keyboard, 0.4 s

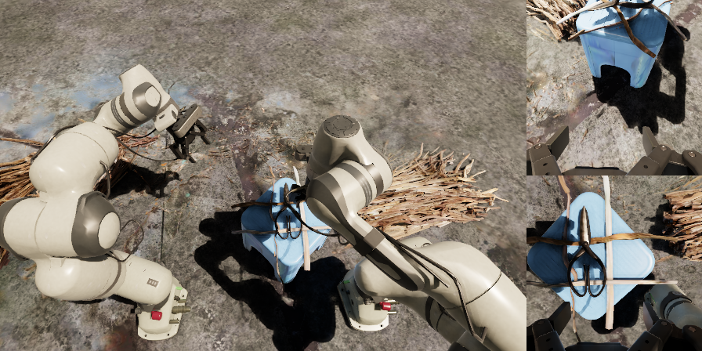R 150 780 365, 0 100 0, 100 0 3, 88. L -217 860 603, 48 84 -26, -47 0 -88, 88. Camera 1213, 0 86 51, 100 -1 0

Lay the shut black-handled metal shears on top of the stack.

esc
